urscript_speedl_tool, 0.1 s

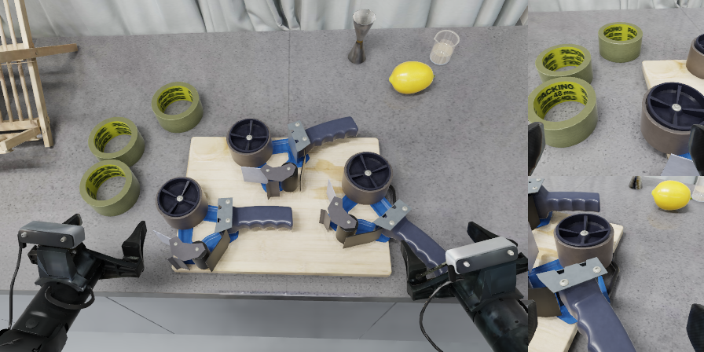R 219 603 208, -20 44 87, 97 -1 23, 100. L -281 585 236, 12 43 89, 99 1 -14, 100. Camera 722, -6 88 47, 100 7 0

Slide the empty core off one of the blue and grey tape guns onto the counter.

speedl(in_tool([0.051, -0.084, 0.037, 0.45, -0.27, -0.38]), a=5) # right
rq_move(22) # right
speedl(in_tool([0.027, 0.040, 0.040, -0.12, -0.57, 0.12]), a=5) # left
rq_move(0) # left
